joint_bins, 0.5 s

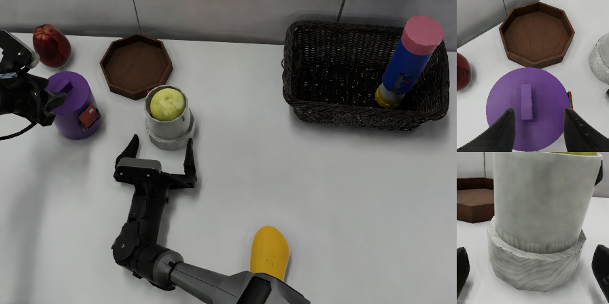R joints 65 171 -132 -98 68 119, 438 136 30, 99 -7 -12, -5 -99 12, 99. L joints 17 108 -75 -48 42 86, 465 314 152, 54 -39 -75, -59 -81 0, 36. Camera 16 -16 951, 41 3 -91, 7 -100 0

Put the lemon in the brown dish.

128 128 128 128 128 128 255 100 141 97 155 149 107 198
